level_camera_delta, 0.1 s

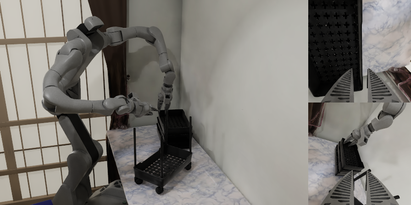R -2 695 1747, 50 42 76, 77 -61 -18, 35. L 58 847 2124, -15 94 32, -99 -12 -9, 39. Camera 1061, 0 34 94, 100 0 0

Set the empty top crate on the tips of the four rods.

R493506572527517514501 L484500550505498495501
